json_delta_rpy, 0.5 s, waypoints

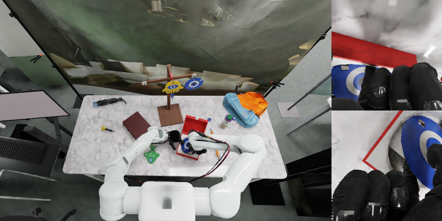R 360 -173 79, 22 69 -69, 19 67 72, 24, tips -23 -148 181, -17 -172 175, -14 -128 91, -2 -131 77, 6 -133 70. L 386 -69 28, -52 -16 -84, 59 -78 -22, 57, tips -51 129 198, -33 192 200, -29 126 96, -17 127 82, -2 122 75. Camera -26 -5 1291, 49 2 -87, 1 -100 -1

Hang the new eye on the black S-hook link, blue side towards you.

{"right": {"position": {"x": 0.6, "y": 4.4, "z": -5.5}, "rotation": {"roll": 0.0, "pitch": 0.1, "yaw": 0.0}, "grip": 0.28, "thumb": {"thumb_x": 0.2, "thumb_y": 0.1, "thumb_z": 0.0}, "index": {"index_x": 0.1, "index_y": 0.2, "index_z": -0.1}, "ring": {"ring_x": 0.0, "ring_y": 0.0, "ring_z": 0.1}}, "left": {"position": {"x": 0.1, "y": 0.0, "z": 0.3}, "rotation": {"roll": 0.0, "pitch": -0.1, "yaw": 0.0}, "grip": 0.62, "thumb": {"thumb_x": 0.3, "thumb_y": 0.2, "thumb_z": 0.0}, "index": {"index_x": 0.4, "index_y": -0.5, "index_z": -0.1}}}
